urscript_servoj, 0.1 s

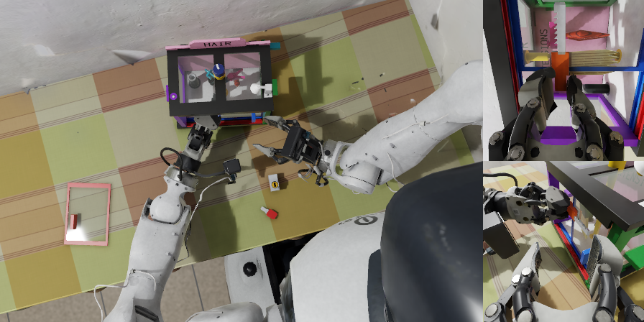R joints 1 -82 -60 -103 23 32 -61, 349 96 146, 57 81 -14, 82 -57 0, 60. L joints 85 -46 -51 -84 142 36 12, 423 201 121, 78 -62 1, 2 0 -100, 13. Camera 209 171 1185, 8 -1 -100, -25 -97 -1
servoj([0.0099, -1.4260, -1.0441, -1.7966, 0.3969, 0.5520, -1.0723]) # right
rq_move(127) # right
servoj([1.4756, -0.7957, -0.8919, -1.4592, 2.4713, 0.6349, 0.2096]) # left
rq_move(227) # left

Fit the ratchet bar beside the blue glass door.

rq_move(128) # right
servoj([1.4792, -0.7934, -0.8913, -1.4676, 2.4728, 0.6257, 0.2024]) # left
rq_move(188) # left
